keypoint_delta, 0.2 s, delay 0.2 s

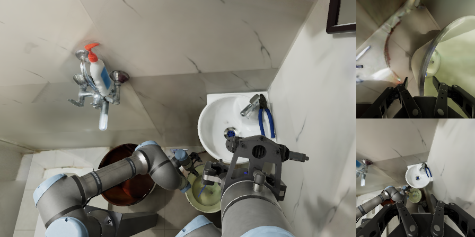R 78 483 79, 9 88 46, 98 2 -22, 72. L -61 1646 234, 22 95 -23, 65 -32 -69, 73. Camera 901, -10 92 38, 99 11 0

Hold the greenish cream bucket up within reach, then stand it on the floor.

R500500500531500493469499507 L500499500457520544543479454
